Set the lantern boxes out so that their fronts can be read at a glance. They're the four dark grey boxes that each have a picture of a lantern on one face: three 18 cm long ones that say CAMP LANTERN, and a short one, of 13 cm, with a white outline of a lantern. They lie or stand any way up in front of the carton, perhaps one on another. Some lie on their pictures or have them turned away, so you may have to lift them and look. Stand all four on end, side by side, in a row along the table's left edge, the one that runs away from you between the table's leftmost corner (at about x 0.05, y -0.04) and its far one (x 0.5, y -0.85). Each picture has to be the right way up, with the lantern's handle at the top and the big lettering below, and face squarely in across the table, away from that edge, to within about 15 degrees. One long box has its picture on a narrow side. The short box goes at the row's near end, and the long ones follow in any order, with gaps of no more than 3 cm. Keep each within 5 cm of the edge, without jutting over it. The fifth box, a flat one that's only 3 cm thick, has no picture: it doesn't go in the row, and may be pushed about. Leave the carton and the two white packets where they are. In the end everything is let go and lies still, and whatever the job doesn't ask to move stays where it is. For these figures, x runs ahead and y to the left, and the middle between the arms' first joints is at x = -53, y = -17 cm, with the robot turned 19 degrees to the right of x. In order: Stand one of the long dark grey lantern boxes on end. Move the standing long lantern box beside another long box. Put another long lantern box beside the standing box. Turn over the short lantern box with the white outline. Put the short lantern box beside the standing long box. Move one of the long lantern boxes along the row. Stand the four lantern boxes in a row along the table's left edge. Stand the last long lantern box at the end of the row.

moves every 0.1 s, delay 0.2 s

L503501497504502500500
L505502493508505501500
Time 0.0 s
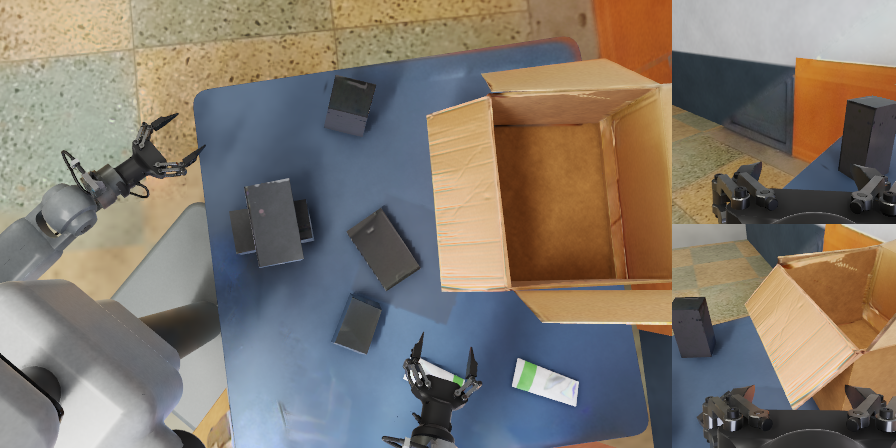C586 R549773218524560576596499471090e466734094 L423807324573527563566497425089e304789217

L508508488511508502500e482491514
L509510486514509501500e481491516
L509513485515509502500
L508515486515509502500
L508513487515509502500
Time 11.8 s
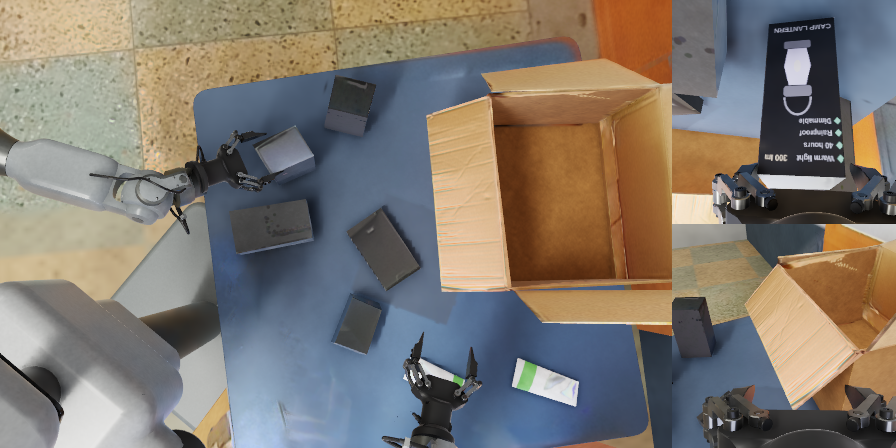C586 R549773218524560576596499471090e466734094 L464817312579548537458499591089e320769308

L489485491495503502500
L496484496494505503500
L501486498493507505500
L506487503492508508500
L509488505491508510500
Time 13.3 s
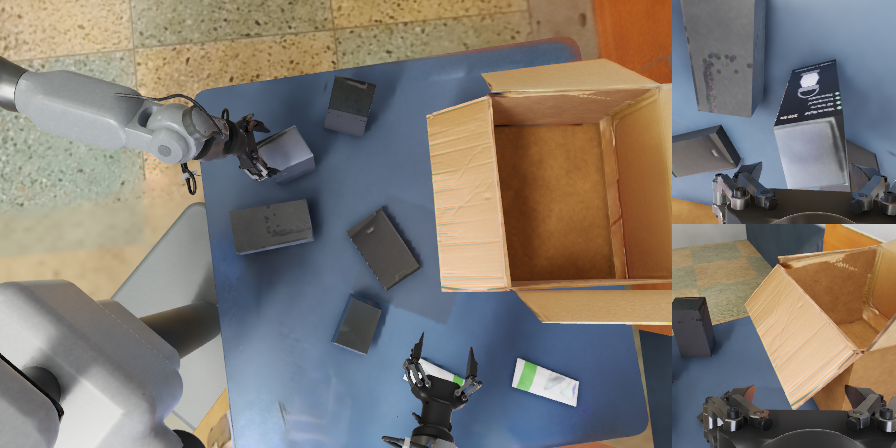C586 R549773218524560576596499471090e466734094 L465807311542591505471508595089e348732329

L505498505502495508500e529470500
L503501503502492511500e538463498
L505497504503495506500
L502499505
L499501502
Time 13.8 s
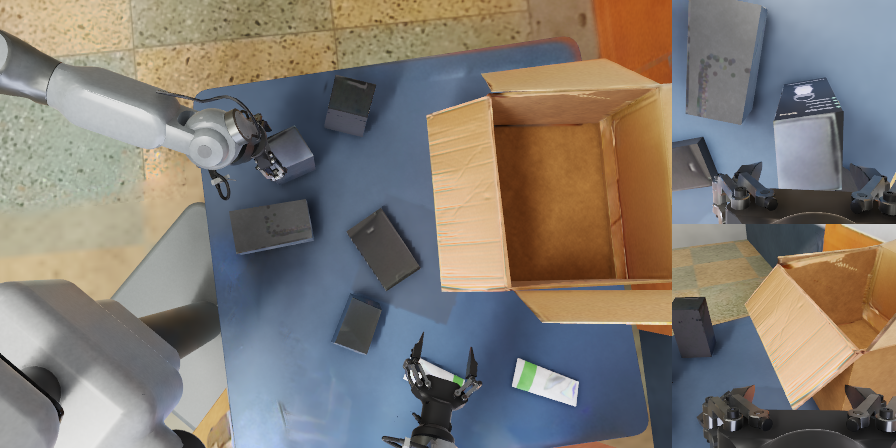C586 R549773218524560576596499471090e466734094 L468806311526596511462500592089e363720329

hold
hold
L501507501
L501513501500499499500
L502520501e506498499
L503523501e509495499
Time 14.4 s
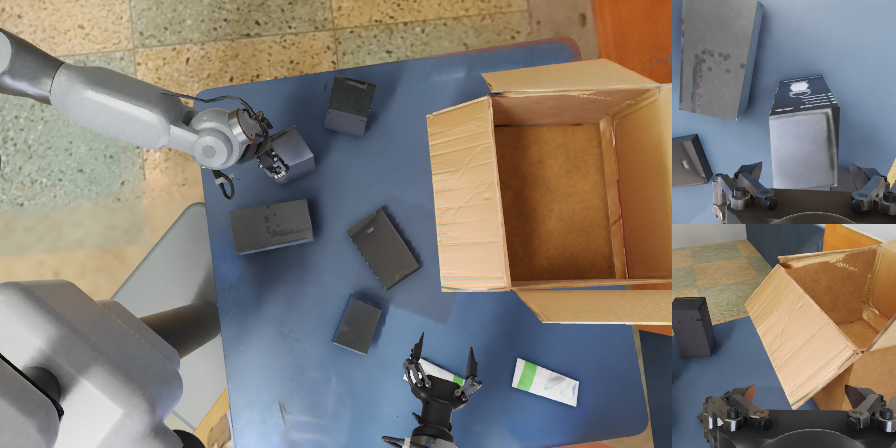C586 R549773218524560576596499471090e466734094 L468808313526596512461499592089e365719329

L504522504
L504521503
L504520501
L504519501e511495498
L504517501e512490497
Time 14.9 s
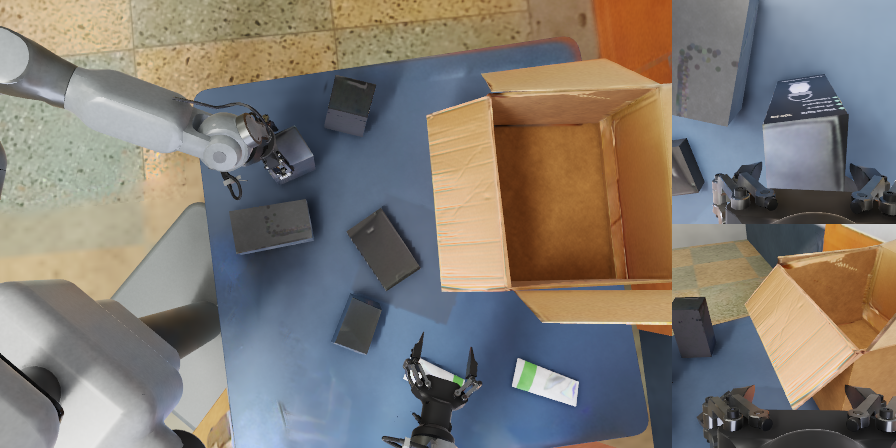C586 R549773218524560576596499471090e466734094 L470819314526596512461500592089e369720329

L504513504
L502508503500499500460
L501503500499499500460
L500500499500500500460e506485498
L500500499500500500460e507481498
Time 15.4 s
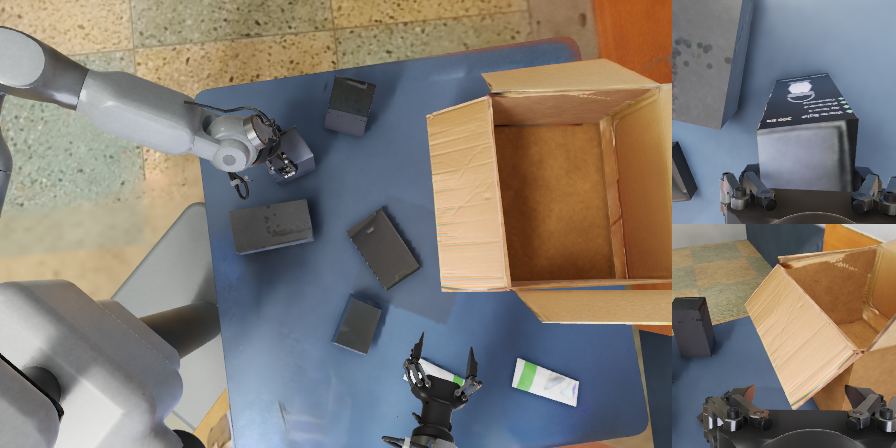C586 R549773218524560576596499471090e466734094 L472824314527596512460500592074e372719328

L499495499500500500460
L499489499500500500460
L501483499
L503479500e502475497
L503486500e503479497
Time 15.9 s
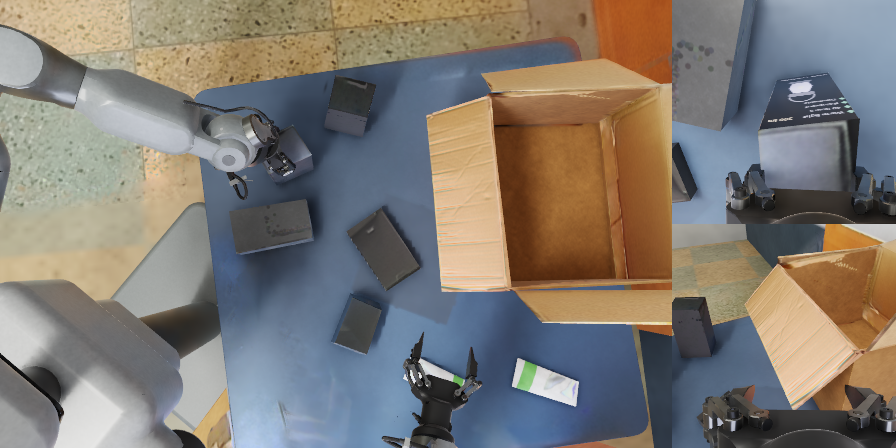C586 R549773218524560576596499471090e466734094 L471822314526596512460500592072e373714327

L503493501
hold
hold
hold
hold
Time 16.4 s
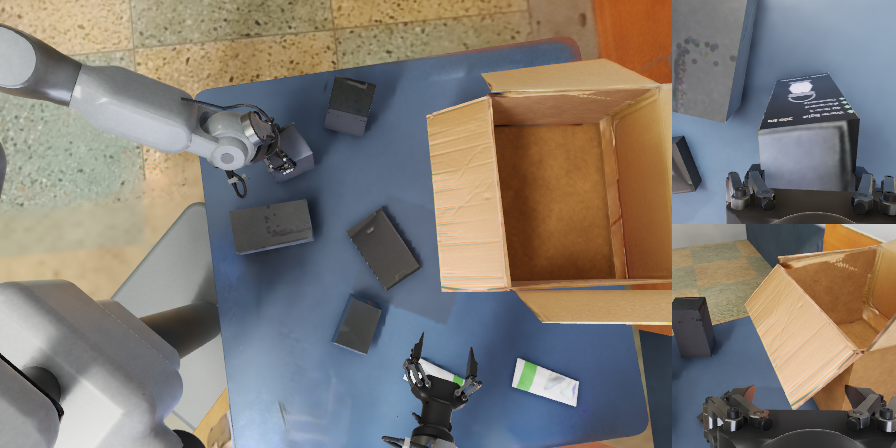C586 R549773218524560576596499471090e466734094 L471818314526596512460500592072e373710327

hold
hold
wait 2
L498494503500495500490
L496488508500491500490
L495487516500486500490
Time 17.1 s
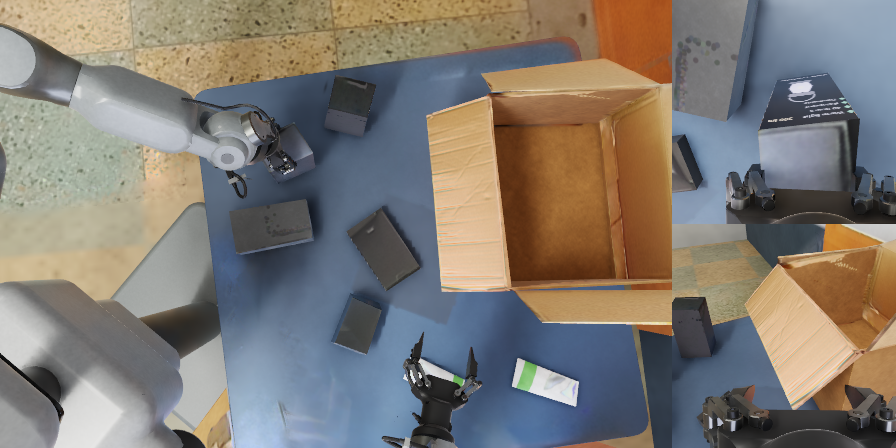C586 R549773218524560576596499471090e466734094 L472818314526596512459500591072e373709327

L493490522500482499490
L492495526500481499490
L491498527500481500490e497498500
L492500527500481500490
L491501527501481500490
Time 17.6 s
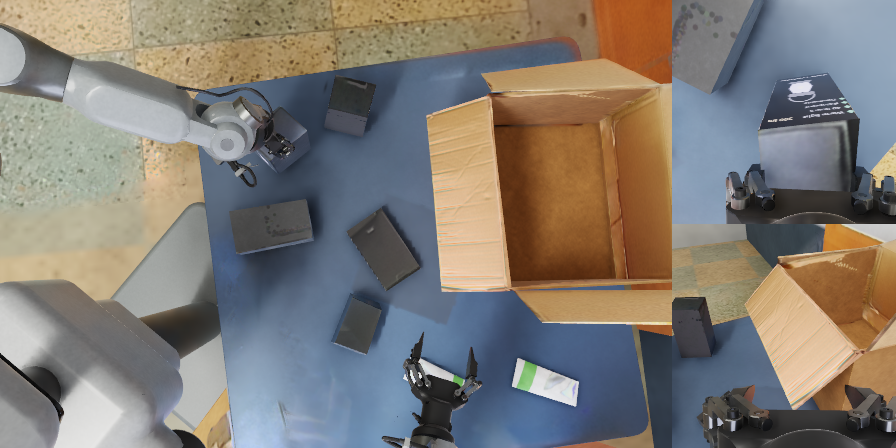C586 R549773218524560576596499471090e466734094 L468814324522596518432501574072e372707327

L491501525500481500490
L490502523500481500490
L492501523500481500490
L492501522500481500490
L493502521500481500490
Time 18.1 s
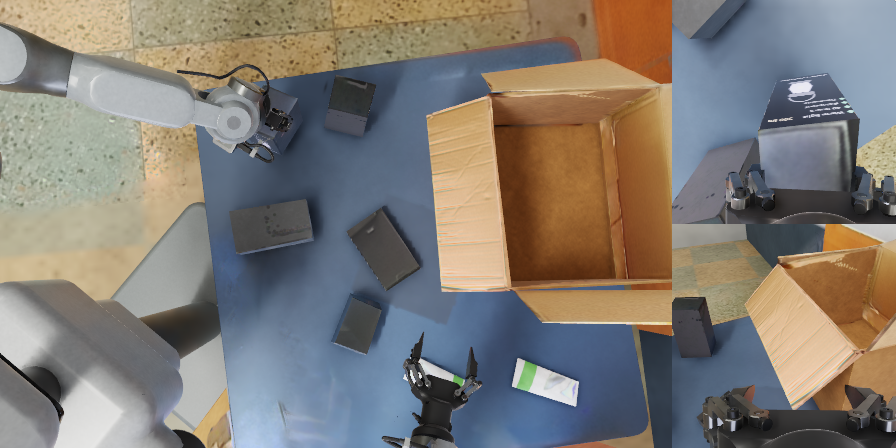C586 R549773218524560576596499471090e466734094 L463815335514596525411501546072e372709327

L494503519500481500490e503512501
L495505517500481500490e505513500
L495507514499481500490
L496508512500483500490
L496509511500484500490
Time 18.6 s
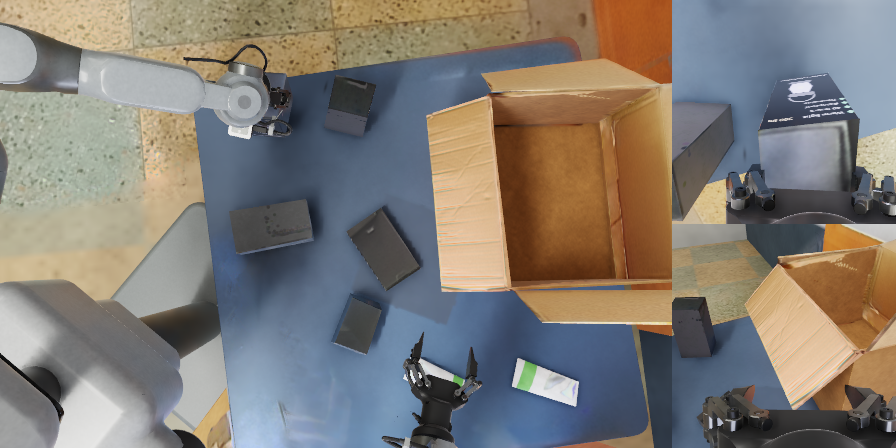C586 R549773218524560576596499471090e466734094 L460817344505596528401501514072e374713327

L498506506500490500490
L499506505500493500490
L499507505500493500490
L498507504500494501490e507499498
L499506503500496500490e506497498
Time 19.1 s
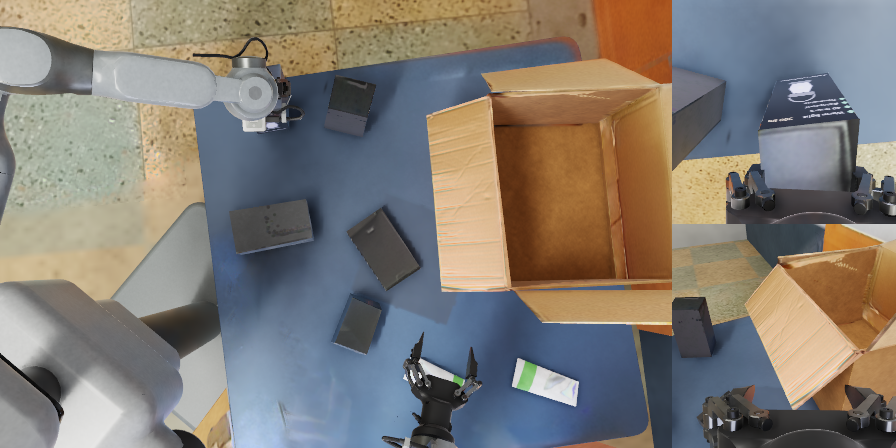C586 R549773218524560576596499471090e466734094 L459820347500596528400501495072e377715326

L500505504500497500490
L498504504
L499505502
L499507500
L499505500
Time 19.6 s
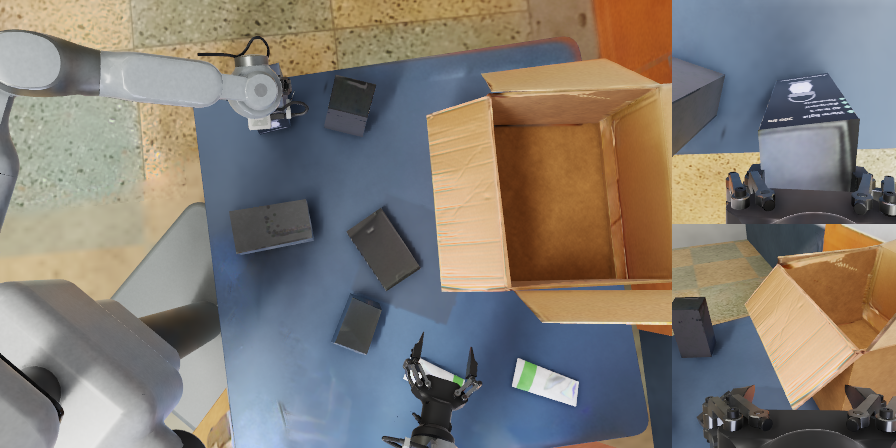C586 R549773218524560576596499471090e466734094 L459822348498596528400501490072e379716326

L499502501
L499500502
L499500502
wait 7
L500502500
L500503500
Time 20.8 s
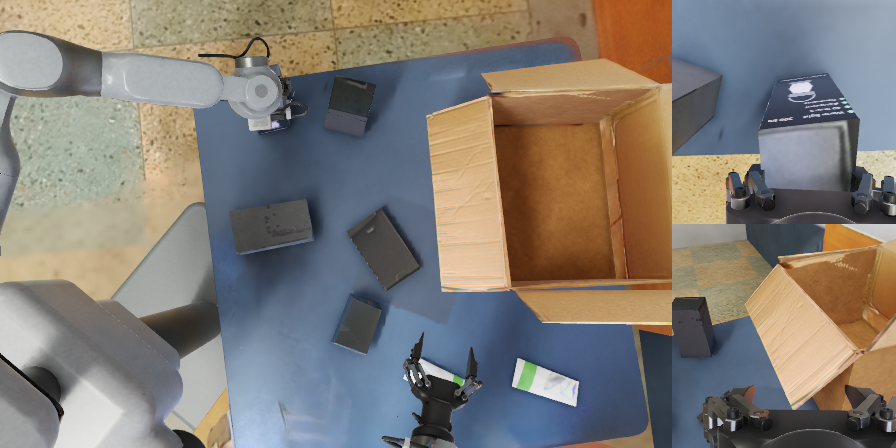C586 R549773218524560576596499471090e466734094 L459824348498596528401501490072e379717326

L500502500500500500519
L501501499500500500519
L501501499500500500516
L500501498500500500505
hold
hold
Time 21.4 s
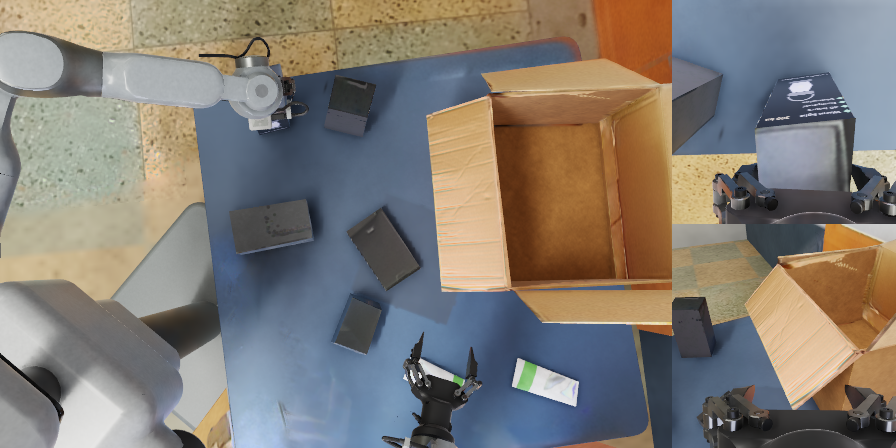C586 R549773218524560576596499471090e466734094 L459824348498596528401501490089e379716326

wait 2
L500491498
L500482495
L503470493499499499500
L505465491498498498500
L510466494496495496500
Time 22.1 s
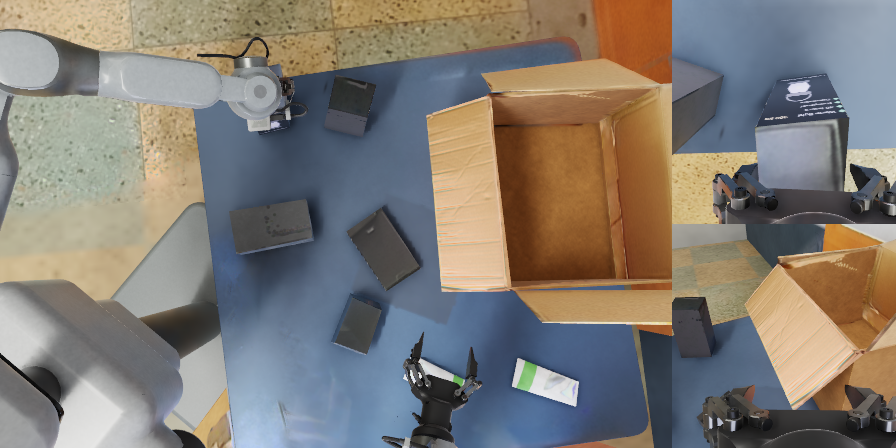C586 R549773218524560576596499471090e466734094 L459818346497596527401500489089e378714326

L513470495494493495500
L517478499493489494500e505489497
L521483501491486493500e508492497
L524489503491485493500
L526493503491484492500
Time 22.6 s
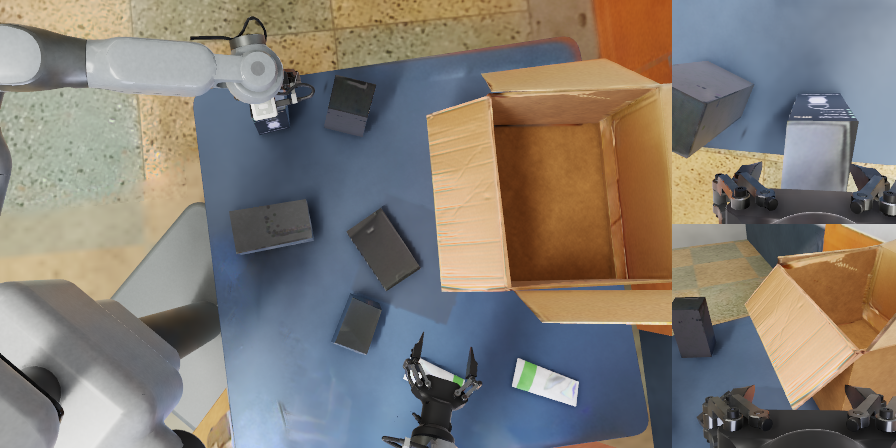C586 R549773218524560576596499471090e466734094 L466806343503599515404507474089e378710325

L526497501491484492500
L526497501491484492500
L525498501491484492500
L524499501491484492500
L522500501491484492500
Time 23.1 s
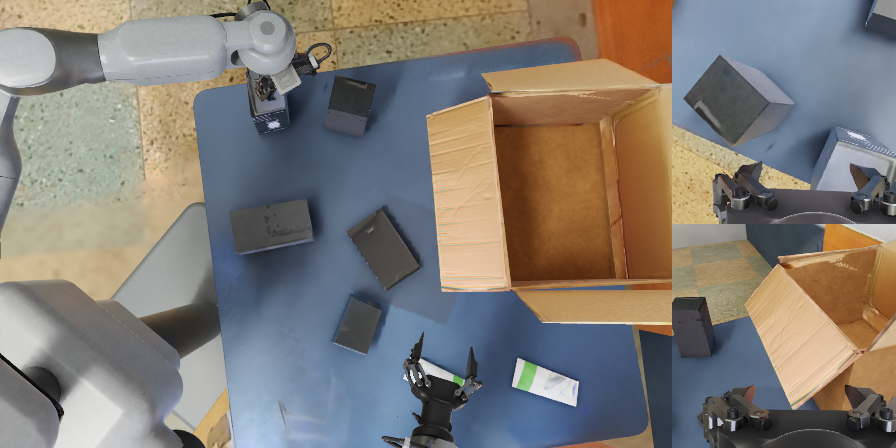C586 R549773218524560576596499471090e466734094 L479803343514599502416513447089e382714325

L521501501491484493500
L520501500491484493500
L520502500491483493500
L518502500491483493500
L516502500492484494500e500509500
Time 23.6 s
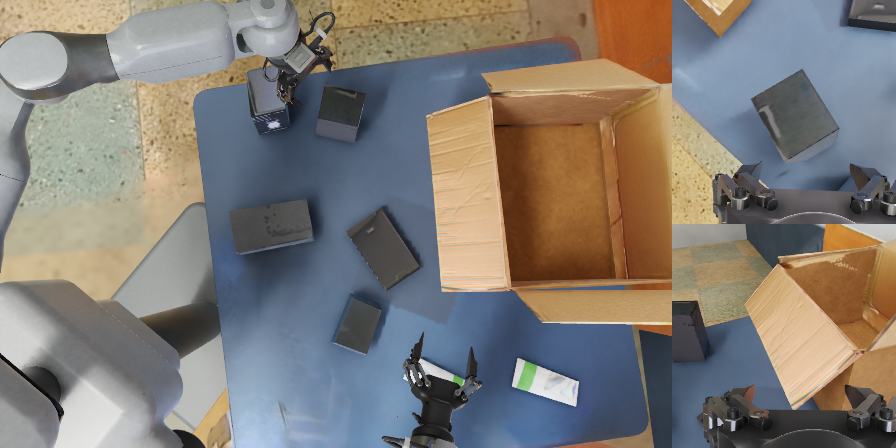C586 R549773218524560576596499471090e466734094 L490804343528596492438512423089e384721324

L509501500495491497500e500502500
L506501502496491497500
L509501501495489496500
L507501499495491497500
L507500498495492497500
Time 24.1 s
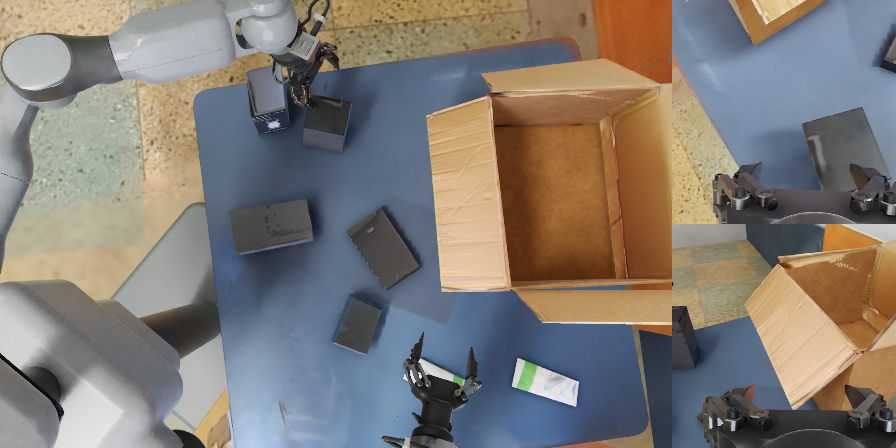C586 R549773218524560576596499471090e466734094 L495805344538592490457507410089e384725324

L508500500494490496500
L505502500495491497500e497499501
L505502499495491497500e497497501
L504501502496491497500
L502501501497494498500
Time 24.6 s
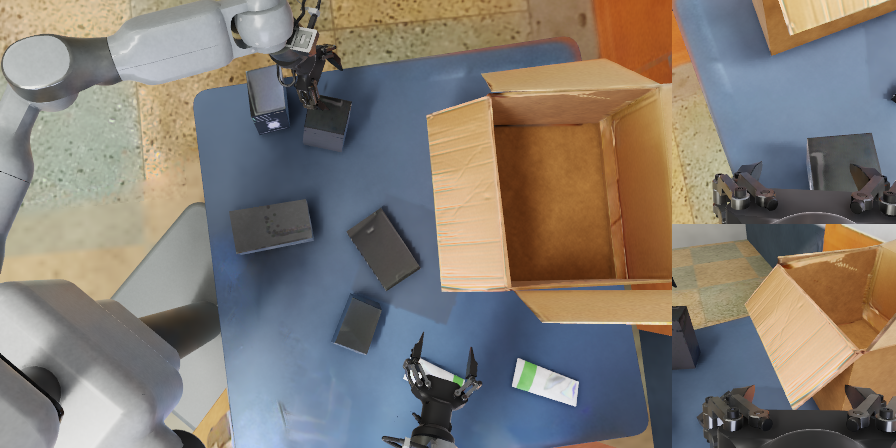C586 R549773218524560576596499471090e466734094 L499805343545589488472501404089e382728325

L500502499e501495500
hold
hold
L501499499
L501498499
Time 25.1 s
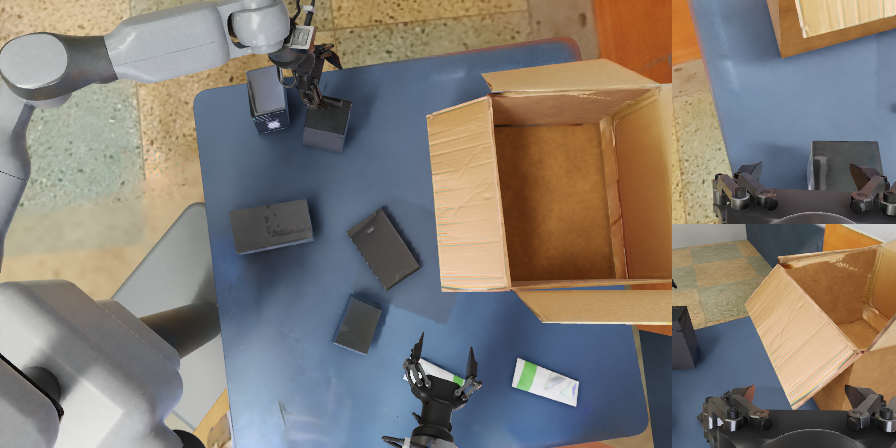C586 R549773218524560576596499471090e466734094 L499806344546588488478499402089e381726325

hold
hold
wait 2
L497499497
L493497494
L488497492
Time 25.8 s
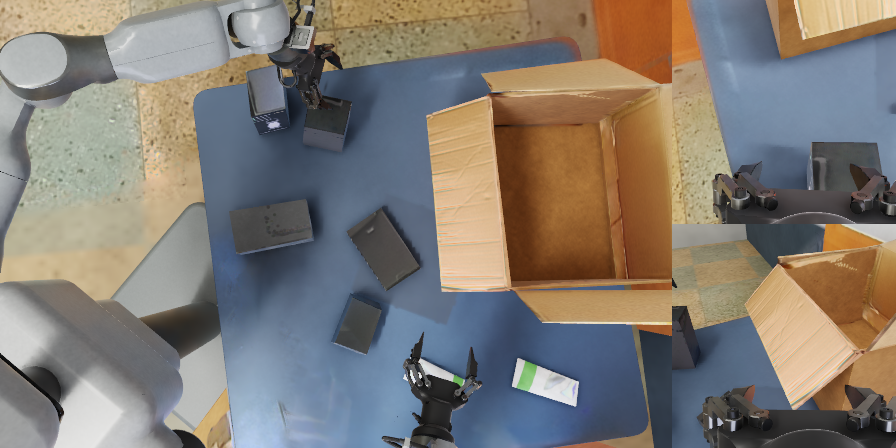C586 R549773218524560576596499471090e466734094 L499805343547587488477499403089e380725326

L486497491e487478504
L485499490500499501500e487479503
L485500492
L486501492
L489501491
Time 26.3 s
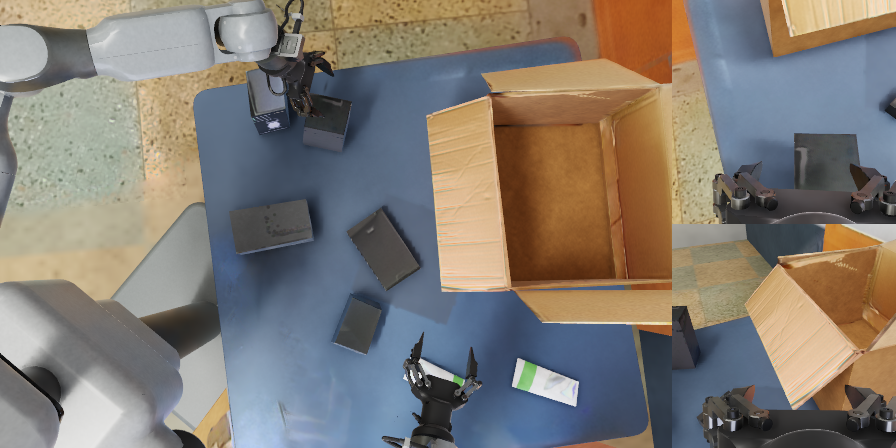C586 R549773218524560576596499471090e466734094 L493804339547588489479499402089e375718327

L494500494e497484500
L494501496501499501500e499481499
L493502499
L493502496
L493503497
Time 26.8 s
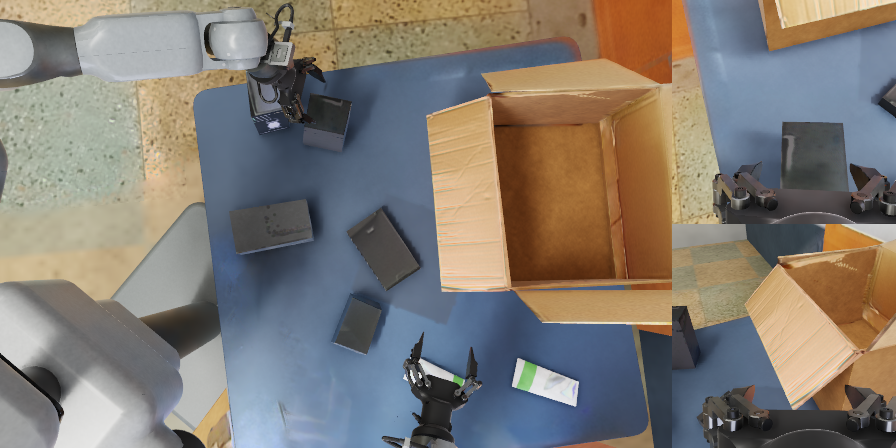C586 R549773218524560576596499471090e466734094 L490804336547588489479499402089e372713328

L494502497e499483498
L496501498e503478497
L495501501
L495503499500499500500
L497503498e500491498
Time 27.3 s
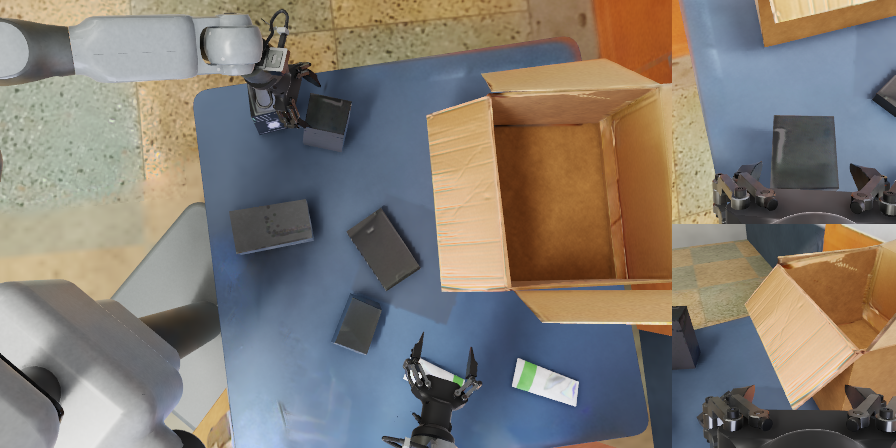C586 R549773218524560576596499471090e466734094 L488805334546588490479499402089e371708327

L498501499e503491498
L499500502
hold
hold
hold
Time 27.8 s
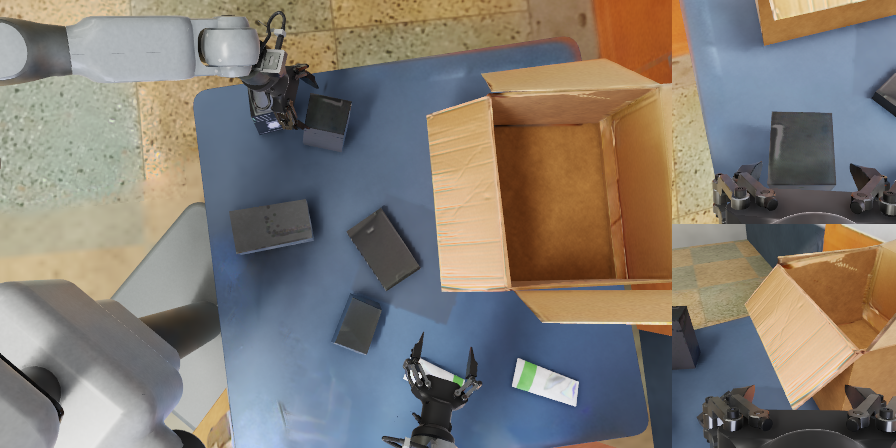C586 R549773218524560576596499471090e466734094 L487805333547588489480498402089e373706326

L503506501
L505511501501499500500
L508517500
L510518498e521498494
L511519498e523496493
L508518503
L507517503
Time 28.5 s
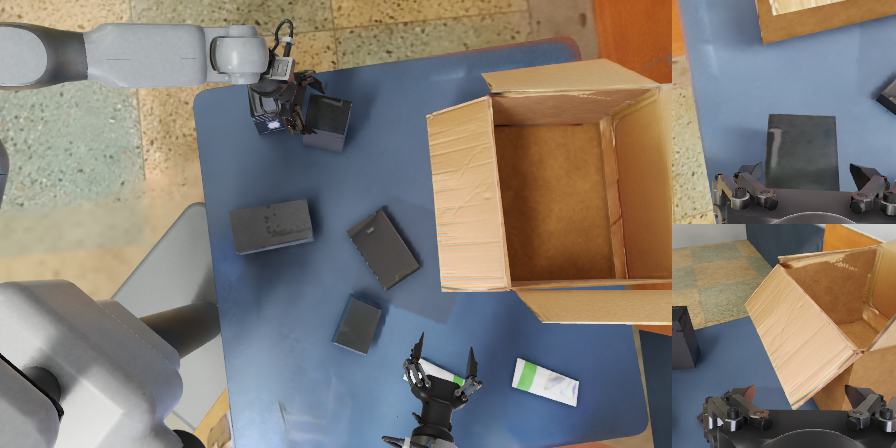C586 R549773218524560576596499471090e466734094 L491812332547588490481499402089e377708325

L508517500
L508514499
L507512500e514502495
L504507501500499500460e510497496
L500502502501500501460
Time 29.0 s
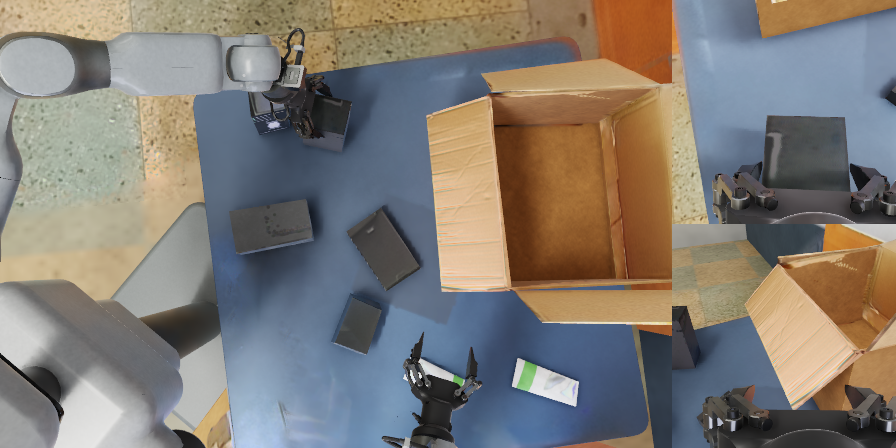C586 R549773218524560576596499471090e466734094 L495820332547588490481499402089e384711324

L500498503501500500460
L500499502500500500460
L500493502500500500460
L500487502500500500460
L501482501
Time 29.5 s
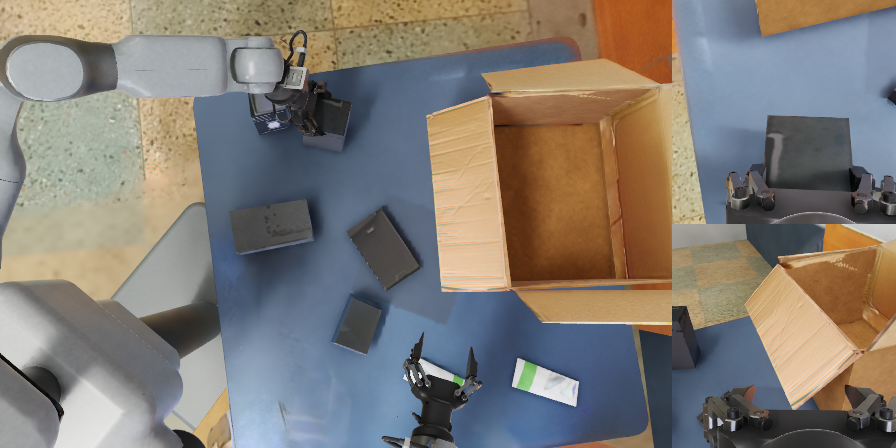C586 R549773218524560576596499471090e466734094 L495821332546588490481499402071e386709322

L502480500e499483497
L502486498e501487497
L502494499
L500499499
L501499499
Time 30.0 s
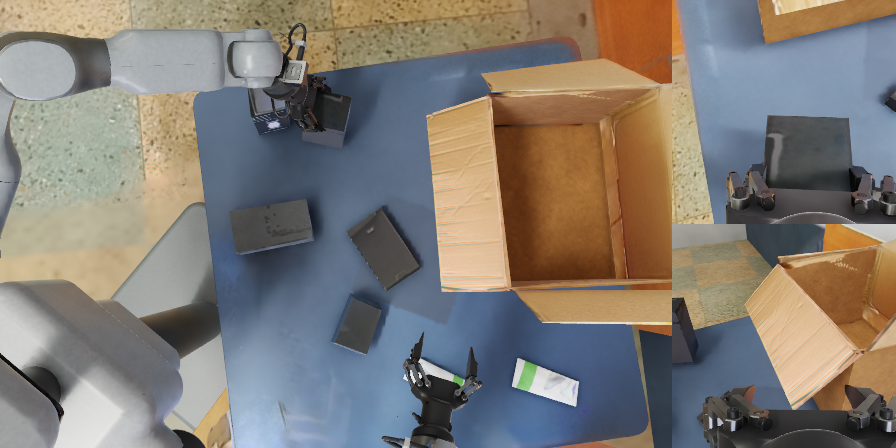C586 R549773218524560576596499471090e466734094 L495815333546588491481499402071e386705322

L502498499
L502498499
L501498499
L501498499
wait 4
L498494498500504498490
L496489496500508496490
L490490495500512494490
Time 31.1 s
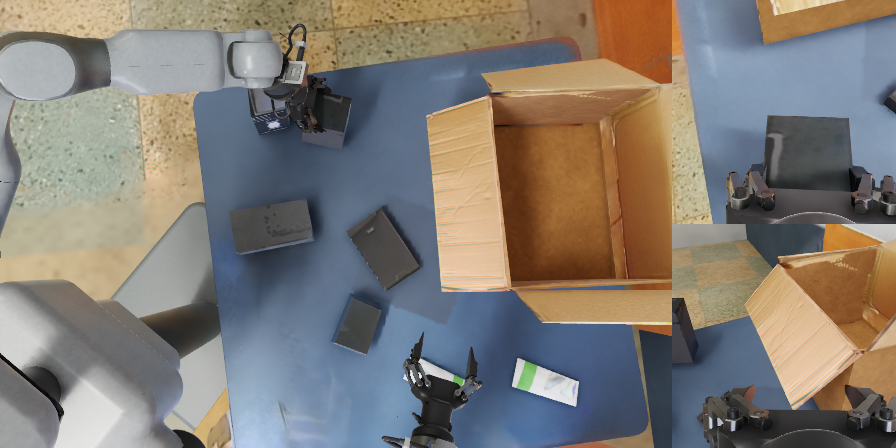C586 R549773218524560576596499471090e466734094 L496814331547587489479499402071e385705322

L486493491499515493490
L483498489499517494490
L484500488500517495490
L484501488500517495490
L483502488500517496490
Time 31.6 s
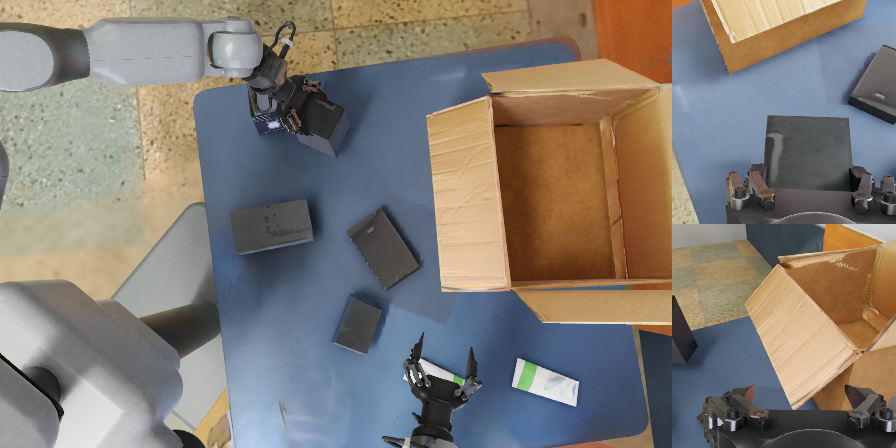C586 R549773218524560576596499471090e466734094 L490810326552581474453502412071e378703324

L483504489501517497490
L484504490501518498490e495510503
L485504491501518498490e498511503
L488502492501517498490
L488502491502517499490
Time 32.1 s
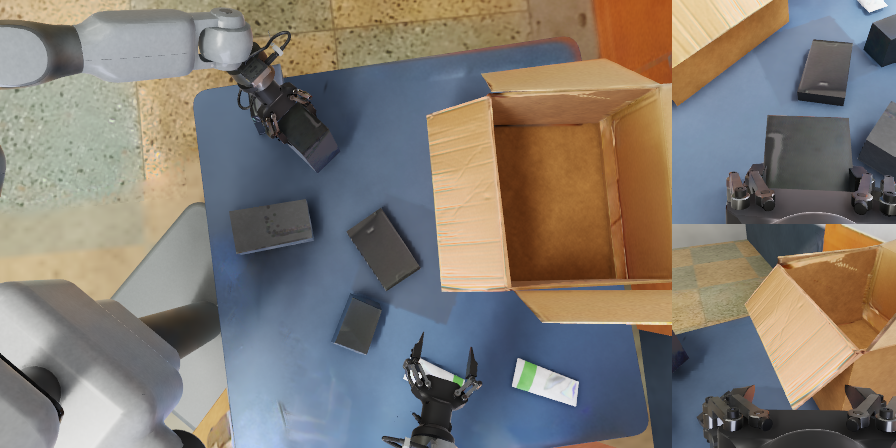C586 R549773218524560576596499471090e466734094 L481810319546578458427507432071e376705325

L488503491503517500490
L487503492503518501490
L488503492503518502490
L490504494503517502490
L490505495504517502490e512509497
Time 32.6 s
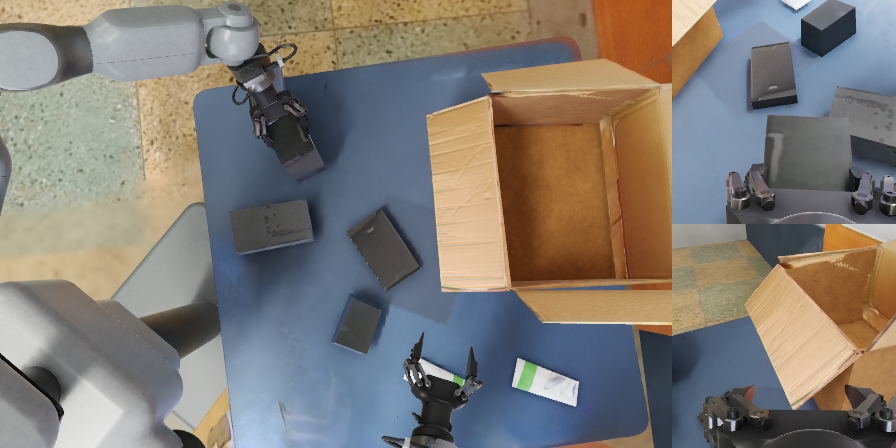C586 R549773218524560576596499471090e466734094 L475811314530580448409509460071e380707324

L491507496505517503490e513511497
L495507494504517503490
L497509495504516503490
L496511498505515504490
L497512500504512504490
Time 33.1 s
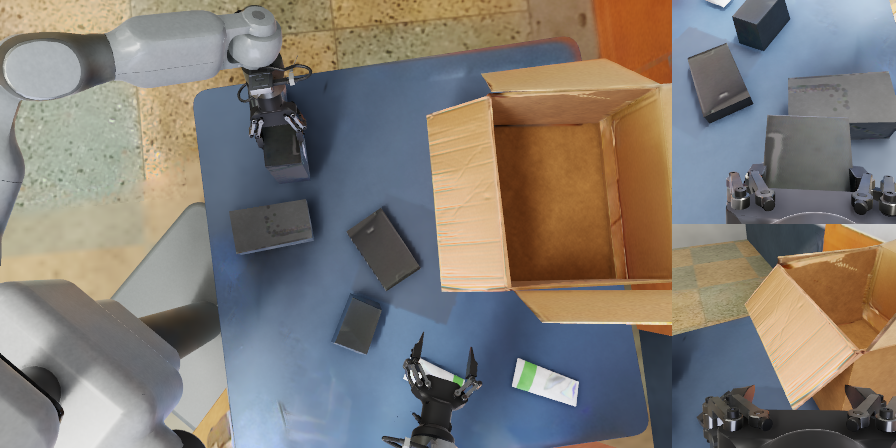C586 R549773218524560576596499471090e466734094 L470814310509585448401506492071e388710322

L498511500503509503490e511515496
L498508502502505502490e502513501
L501506500
L500507500501501500490
L499507500
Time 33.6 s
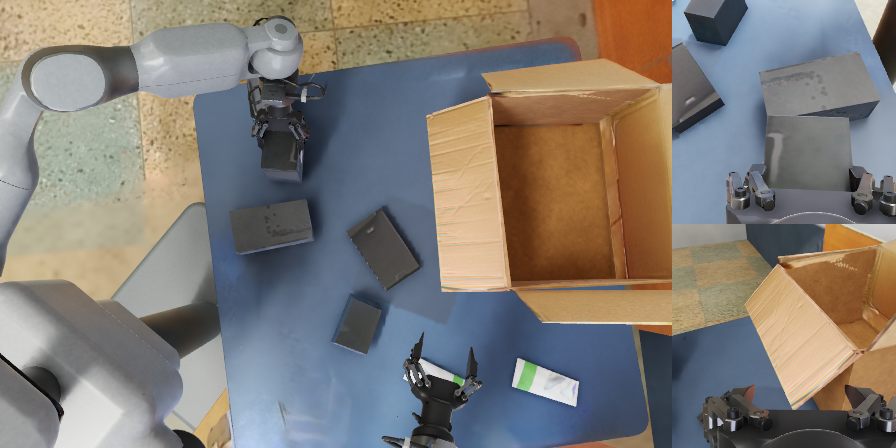C586 R549773218524560576596499471090e466734094 L469818310499587451400502506071e394714320

L499506499
L499508500
L499508501e499511501
L499506501e498511502
L500503499500500500519
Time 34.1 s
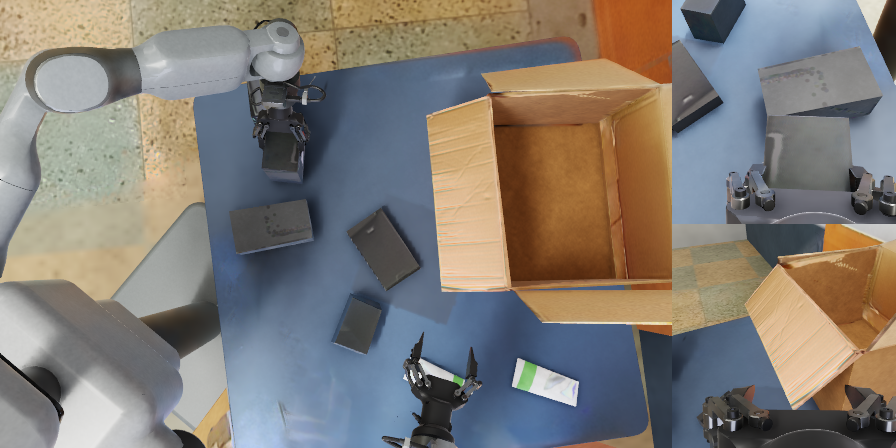C586 R549773218524560576596499471090e466734094 L469821310498588452400502508071e394716320

L500501500500500500519
L500501500500500501517
L499502501500500501506
L499503500
L499502500
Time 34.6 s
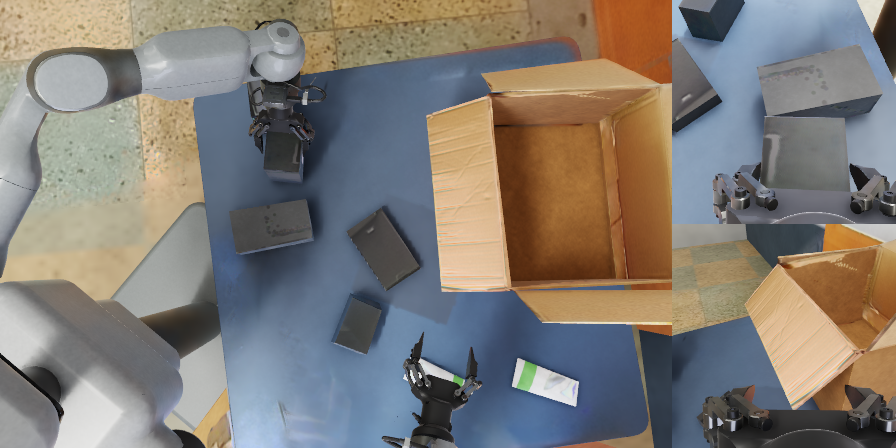C586 R549773218524560576596499471090e466734094 L469820310498588452400502508089e393718320

L499501500
hold
R496504498499497496500 L499493504
R491508497498494493500 L500485509
R485515495496490490500e488482494 L502474515
R482519493495488488500e487480493 L503468518
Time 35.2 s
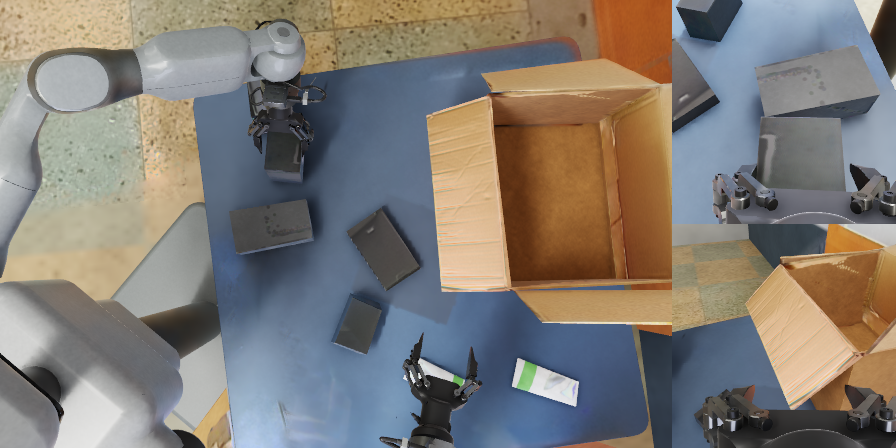C586 R548774218524560576597493475090e464732094 L468819311497588452400501508089e393716320

R481522491494488488500 L500465517501499498500
R482521492495489488500 L498464516502498497500
R488514495497493493500 L497476509
R488514495497492493500 L496477506502498498500
R486516495497489488500 L491473506502497498500
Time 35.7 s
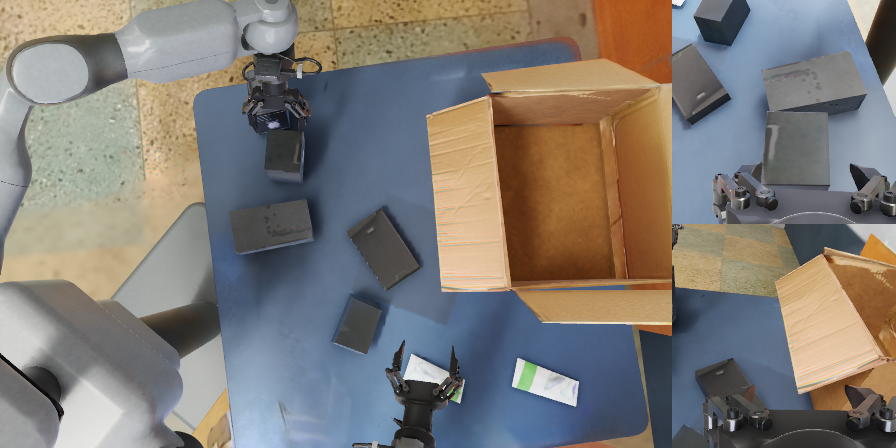C586 R541782216522561576596472495090e459727091 L468803319500589454400503506089e388709322

R483521493496488487500 L488468510503496496500
R483521493495488487500 L487472507504497496500
R484520494495488487500 L486480504504497496500
R484520495495488487500 L486484503503497496500
R484520494496488487500 L485489503502497497500
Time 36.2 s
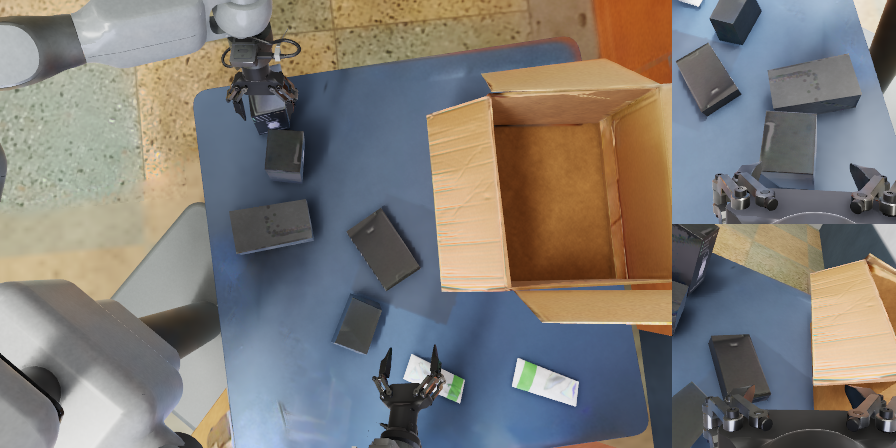C586 R534789214521562576584450518090e455725090 L463791323509591459400510500089e376699324

R484519495496487487500 L486491504503498497500
R485519494495488488500 L487494504503498497500e480485498
R486518495495488487500 L487496504503497497500e481486498
R485518496496487487500 L488499503503497498500
R485518496496487487500 L489502503502497498500
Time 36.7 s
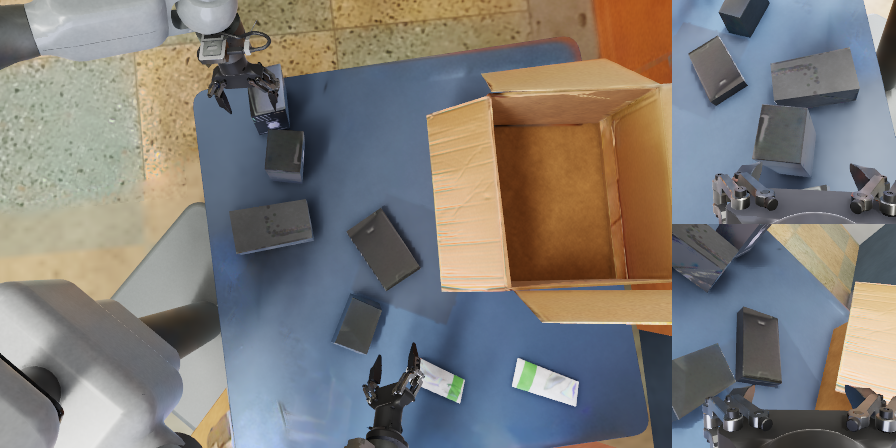C586 R528798211520563575562433540090e452724090 L456787326517592464401516495089e364693325

R487517495496488487500 L491503501502498498500
R487516496496488487500 L492504502502498498500
R487515497496488487500 L495504501502498498500
R487515498496488487500 L496505501502498498500
R488514498496487487500 L498502500
